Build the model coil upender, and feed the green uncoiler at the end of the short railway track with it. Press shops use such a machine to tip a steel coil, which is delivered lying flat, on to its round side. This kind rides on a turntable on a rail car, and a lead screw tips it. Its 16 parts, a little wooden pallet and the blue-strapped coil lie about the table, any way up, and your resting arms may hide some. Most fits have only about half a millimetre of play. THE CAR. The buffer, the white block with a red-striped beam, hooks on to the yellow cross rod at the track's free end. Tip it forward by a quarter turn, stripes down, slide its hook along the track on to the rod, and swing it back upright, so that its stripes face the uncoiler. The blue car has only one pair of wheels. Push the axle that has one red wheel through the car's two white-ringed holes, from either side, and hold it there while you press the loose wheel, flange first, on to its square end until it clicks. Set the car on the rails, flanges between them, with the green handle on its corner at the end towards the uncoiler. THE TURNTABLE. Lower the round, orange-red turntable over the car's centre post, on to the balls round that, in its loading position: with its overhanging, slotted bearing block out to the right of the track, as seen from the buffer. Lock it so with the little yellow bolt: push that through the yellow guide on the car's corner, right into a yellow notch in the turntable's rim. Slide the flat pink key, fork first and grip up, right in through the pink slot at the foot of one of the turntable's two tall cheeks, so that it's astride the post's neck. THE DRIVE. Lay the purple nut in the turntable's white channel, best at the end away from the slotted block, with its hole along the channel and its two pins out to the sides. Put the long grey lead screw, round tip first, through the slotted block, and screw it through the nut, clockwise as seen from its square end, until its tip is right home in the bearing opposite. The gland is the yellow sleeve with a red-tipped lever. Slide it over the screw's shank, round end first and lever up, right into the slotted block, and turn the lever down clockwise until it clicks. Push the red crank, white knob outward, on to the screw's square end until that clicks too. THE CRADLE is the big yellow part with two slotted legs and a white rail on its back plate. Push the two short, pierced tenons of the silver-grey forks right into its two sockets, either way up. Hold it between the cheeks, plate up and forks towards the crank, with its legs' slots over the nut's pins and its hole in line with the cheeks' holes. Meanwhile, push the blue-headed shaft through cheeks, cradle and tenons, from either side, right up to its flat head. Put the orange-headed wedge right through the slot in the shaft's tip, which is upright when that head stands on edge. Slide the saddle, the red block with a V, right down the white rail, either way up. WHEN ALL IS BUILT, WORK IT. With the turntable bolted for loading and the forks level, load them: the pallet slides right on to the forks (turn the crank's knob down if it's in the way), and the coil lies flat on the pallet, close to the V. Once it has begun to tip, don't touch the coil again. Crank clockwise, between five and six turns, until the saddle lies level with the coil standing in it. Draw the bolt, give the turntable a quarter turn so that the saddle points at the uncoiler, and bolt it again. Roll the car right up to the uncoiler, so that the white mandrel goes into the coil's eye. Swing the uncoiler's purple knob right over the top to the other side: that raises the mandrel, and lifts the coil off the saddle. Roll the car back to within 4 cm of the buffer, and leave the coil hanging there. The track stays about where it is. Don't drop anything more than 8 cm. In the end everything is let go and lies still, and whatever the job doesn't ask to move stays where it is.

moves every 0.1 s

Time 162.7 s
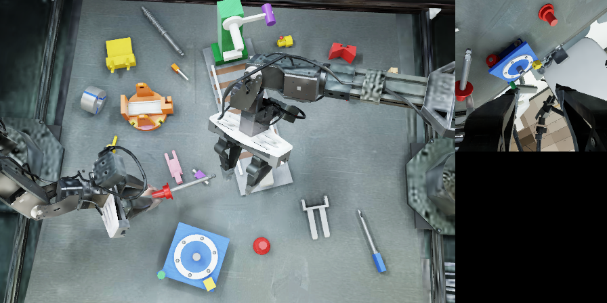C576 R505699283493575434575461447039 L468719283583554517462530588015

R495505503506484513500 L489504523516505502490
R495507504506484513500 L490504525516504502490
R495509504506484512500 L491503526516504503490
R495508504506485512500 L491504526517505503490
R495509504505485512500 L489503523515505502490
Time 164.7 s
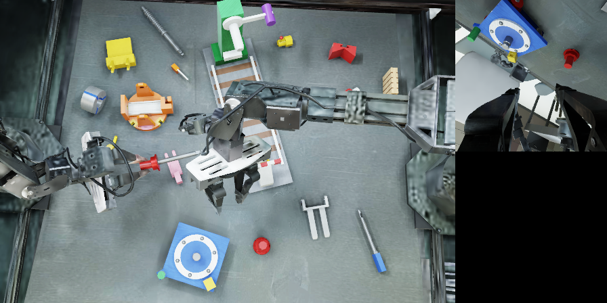C576 R501701273494581442578540548039 L462721298583550527471496596015

R494508504505484512500
R493507504506484513500
R493508505506483513500
R493507504506483513500
R493508505505484513500
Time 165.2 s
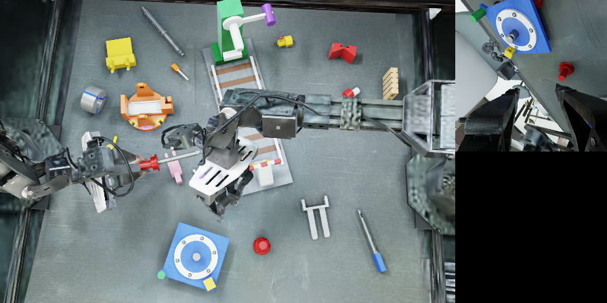C576 R500702271494583444553550568039 L462721298583550527471496596015

R493507504505483513500
R492508505505483513500
R492508505506483513500
R492508504506483513500
R492507504505483513500
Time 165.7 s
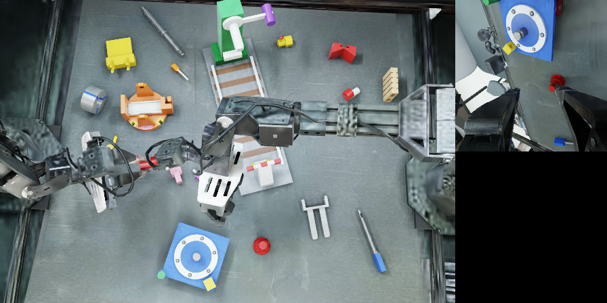C576 R499703270493584446520555581039 L462721298582550527471496596015

R492508505505483512500
R492507505505484512500
R492506504505483513500
R492507504505483513500
R491506504505483513500
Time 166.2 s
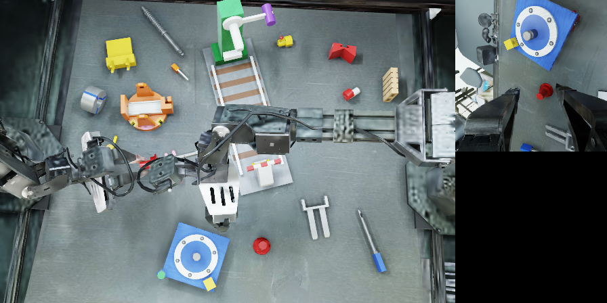C576 R498705268492584447486552584039 L462721298582550527471496596015

R491506504505483513500
R491506505506483513500
R491506504506483513500
R490506504505483513500
R491507504505483512500
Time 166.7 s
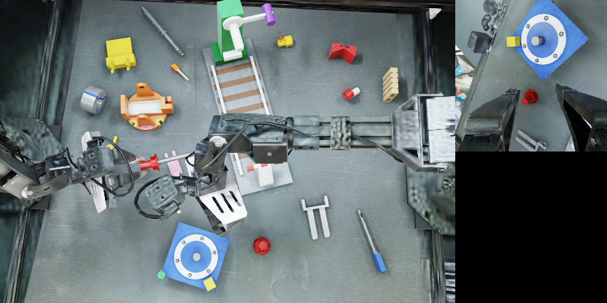C576 R496706266491585448453542577039 L462721298582550527471496596015

R491506503505483512500
R491506504505483512500
R491506503505483512500
R490506503505483512500
R490506503505483513500
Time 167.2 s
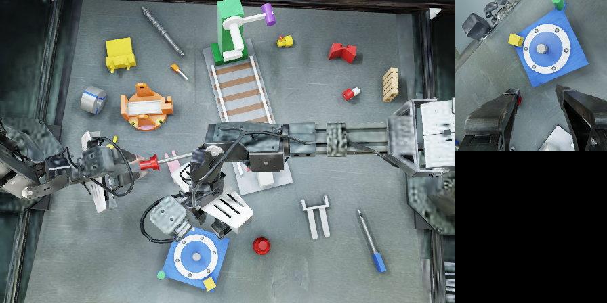C576 R494707264491586449426528561039 L462721298582550527471496596015

R490506503505483513500
R490505503505483512500
R490505502505483512500
R491505502505483512500
R491506503505483512500
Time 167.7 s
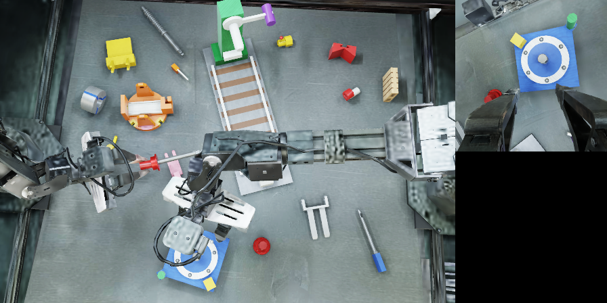C576 R492707261489586450408510537039 L462721298582550527471496596015

R490505503505483512500
R490505503505484512500
R490508501505485511500
R490510500505486510500
R491512500504490507500
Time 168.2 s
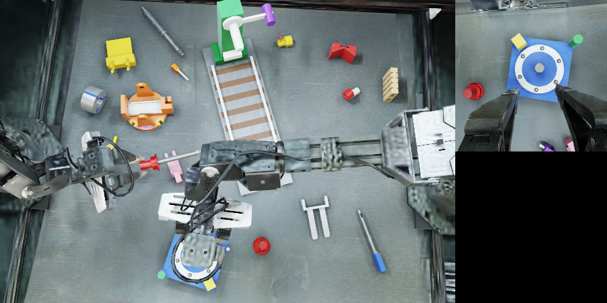C576 R490709259488586451401493512039 L462721298582550527471496596015

R492511502504495504500
R493511504503498503500
R494511504503499503500
R494511504503499502500
R496513504502499501500
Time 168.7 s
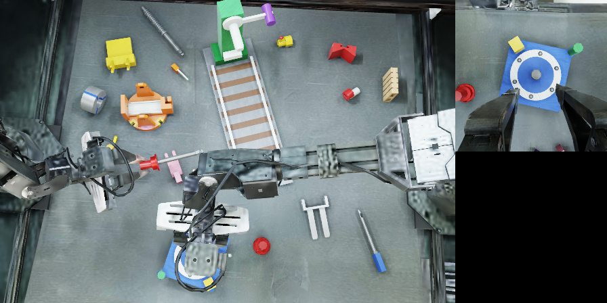C576 R489712256488586451401489506039 L462721298582550527471496596015

R496511506
R497508507
R498508508
R498506508
R498507509
R498506508
R498507509
R497506510
R498507509
R498507509
R497506508
R498507508
R498507508
R498507509
R498507508
R498507509
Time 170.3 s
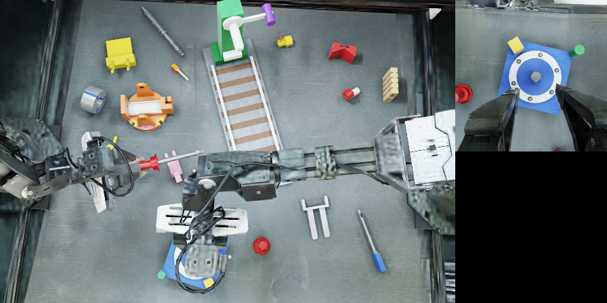C576 R488713256487586451401488505039 L462721298582550527471496596015

R498505508
R499504507
R498501505
R499500504
R499501505
R498500505
R499501504
R498500505
R499501504
R499501504
R498500505
R498500504
R498500504
R499500504
R499500504
R498500504
R498500504
R499500504
R498500504
R498500504
R498501505
R498499504
R499500504
R499500503
R499500503
R499500503
R498499503
R498499503
R499500503
R499500503
R499499503
R499499503
R499499503
R499500503
R499500503
R499499503
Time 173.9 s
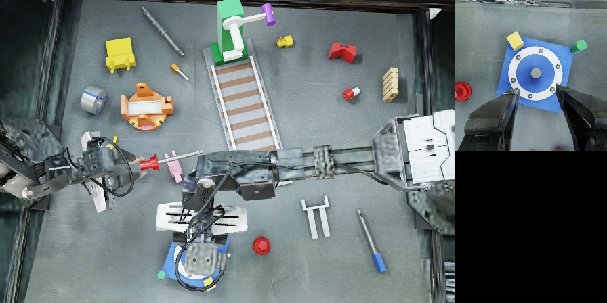C576 R488714257488587452401489505039 L462721298582550527471496596015

R499500503
hold
hold
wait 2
R499505497
R498510493
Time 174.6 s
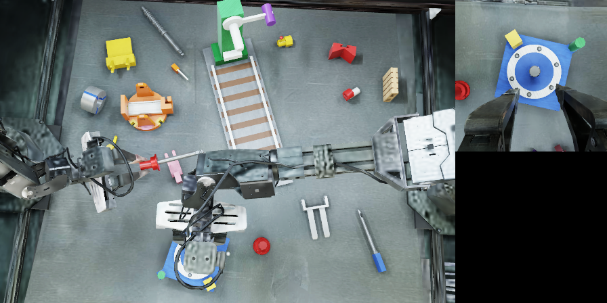C576 R487715258487587453401488506039 L462721298582550527471496596015

R499516490
R500517489
R501512489
R501510488
R501510490
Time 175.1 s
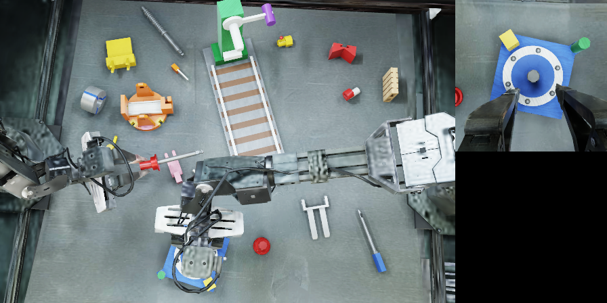C576 R486720256486587453401488507039 L462721298582550527471496596015

R502511489
R502510489
R501509489
R501509490
R501508491
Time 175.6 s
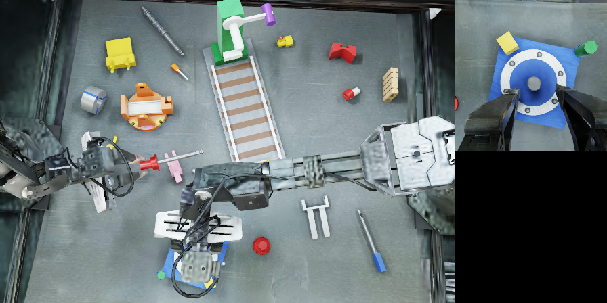C576 R486723254486587453401488507039 L462721298582550527471496596015

R502506492
R502504494
R502501494
R502501494
R503501493
R503501494
R502501493
R502501494
R502500494
R503501495
R502501495
R502500494
R502501494
R502500494
R502501494
R502500494
R502500494
R502500494
R502500494
R502500495
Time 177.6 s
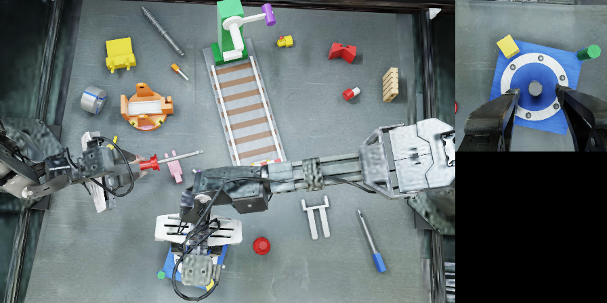C576 R486724253487587453401488506039 L462721298582550527471496596015

R502501497
hold
hold
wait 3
R500500501500500500461
R500500500500500501461
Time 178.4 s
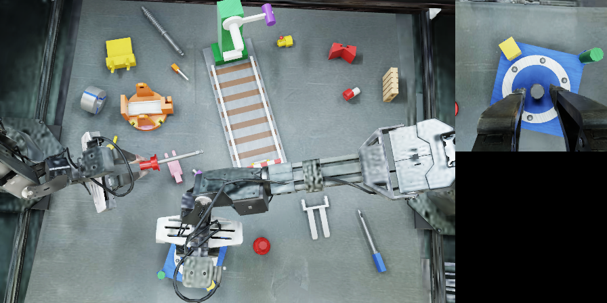C576 R486724252487587453401489506020 L462721298582550527471496596015

R500499500500500500475
R499499500500500500485
R500500500501500500485
R500499500501500500485
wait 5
R499486500 L510506503
R499472500 L519511506502499499490
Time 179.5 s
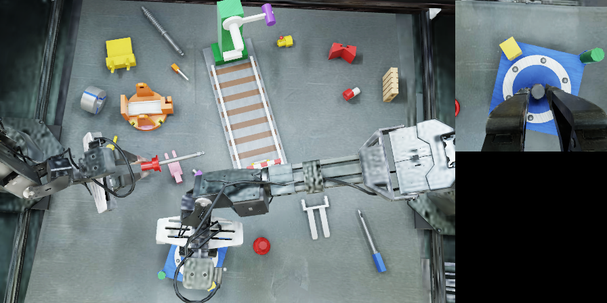C576 R487724252489588454401490505016 L463723298583550527472495596015

R499459504499502501490 L522516509
R496449508498503502490 L522516506
R495449508497503504490 L517512504
R496449520497507505490 L515511503499501499490
R499452531497510504490 L513513503
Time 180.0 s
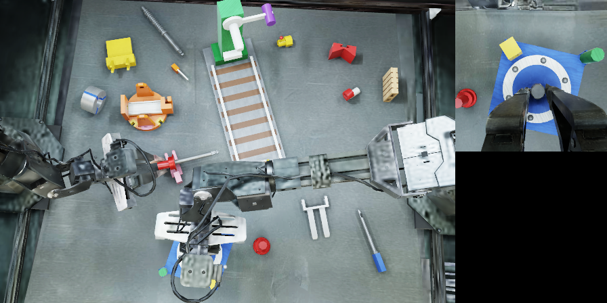C576 R489713255490588454401493508016 L470730300582550528472494596015

R499458532497510503490 L511511503498500500490
R504464535497512502490 L507505502
R508468536496513501490 L505500501
R510469537496514501490 L503499501
R511469539496514501490 L503498501
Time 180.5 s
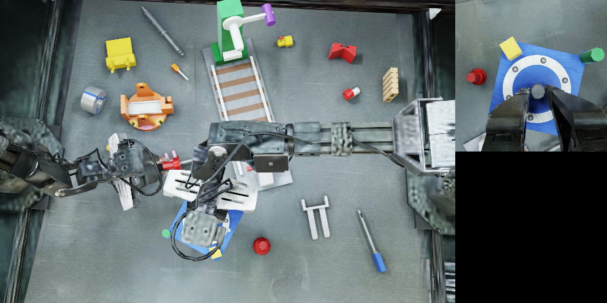C576 R492705269485588455403496524016 L471733300582551526473495596015

R513472540496515501490 L503497501
R514472538496515501490 L502498502
R516473537496515501490 L502498502
R519474536496515501490 L502498502
R519475535496515501490 L502498502
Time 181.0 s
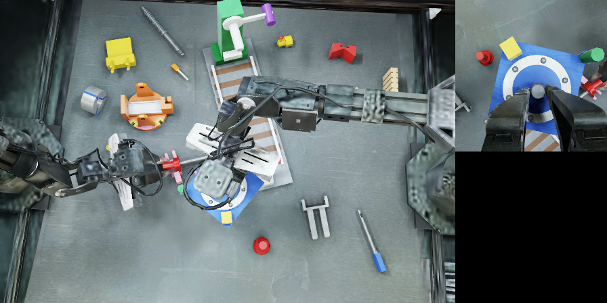C576 R500700285480587455410501543016 L471733300582551526473495596015

R520476534496516501490 L502498502
R523477534496516501490 L503497502
R523479532495515501490 L502497502
R523484532495517501490 L502497502
R523487534495519500490 L502498502
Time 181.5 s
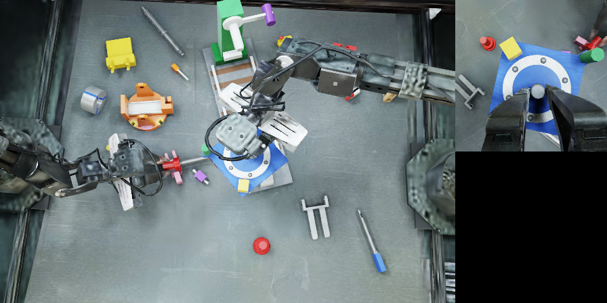C576 R511696298473586457422507562016 L471733300582551526473495596015

R518490527496515501490 L503497502
R511498529496516501490 L502497501
R506506530495517500490 L503497502
R503505526496514501490 L502497502
R498510526496514501490 L503497501
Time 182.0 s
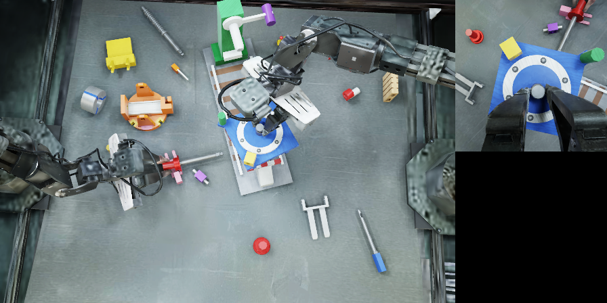C576 R516698310466585460437511577016 L471733300582551526472495596015

R495516525496514501490 L502497502
R494519522496512500490 L502498501
R495520521496510500490 L502498502
R496518517497508500490 L502497502
R497517513497507500490 L502497502
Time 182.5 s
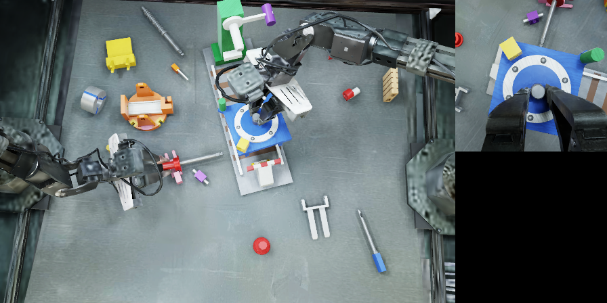C576 R514707317462585462447514584016 L471733300582551526472495596015

R498513511498506501490 L503497502
R498511508498505501490 L502498502
R498509506498503501490 L502497502
R498509505498502501490 L502497502
R499507505 L503497502
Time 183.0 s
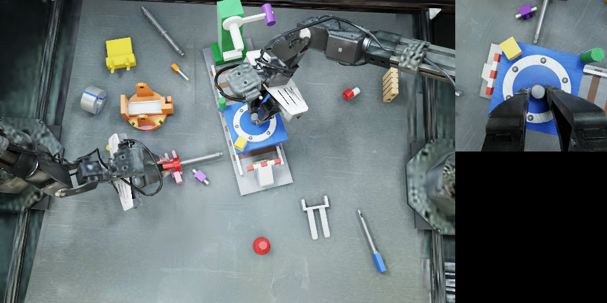C576 R514712319462584463450515585016 L471733300582551526472495596015

R499507506499503501490 L502497502
R499507506499503501490 L503497501
R499505504498502501490 L502497502
R499502505 L502497502
R499500504499502502490 L502497502
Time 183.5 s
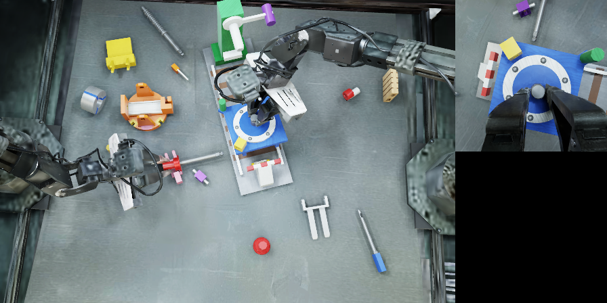C576 R514714319462584463451516586016 L471733300582551526472495596015

R499499504 L502498502
R499498504 L502498502
R499497504 L502498501
R499497503 L502497501
R499497503 L502497500
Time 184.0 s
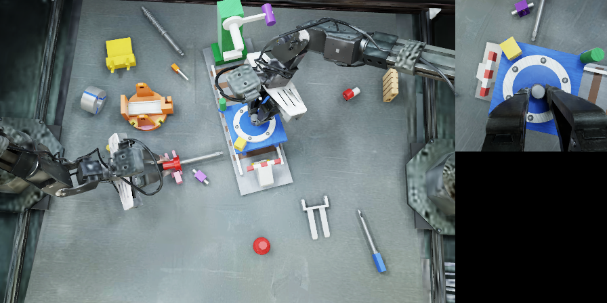C576 R514715320461584463451515586016 L472733300582551527472495596015

R499497503 L502498501
R499497502 L502497501
R499497502 L502498500
R499497503 L502498501
R499497503 L502497501
R499497502 L502497500
R499497503 L502498500
R499498502 L502497500
R500498501 L502498500
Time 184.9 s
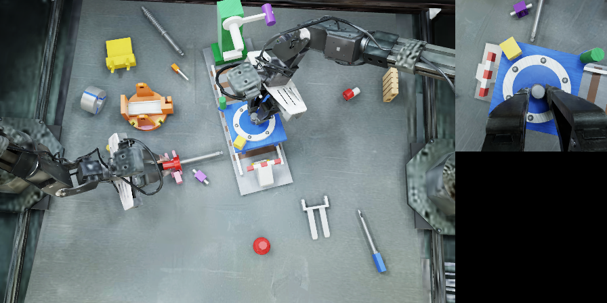C576 R514714320460584463452516586016 L471733301582551527472495596015

R499498501 L502498501
L501498500
L502497500
R499498501 L502497500
L502498500
L502498500
L502498500
L502498500
L501498500
R500496501499500503490 L502498501
R500493501498500507490 L501498500
R500497501498501506490 L501498500
R501502500499501503490 L502497500
R501504499 L502498501
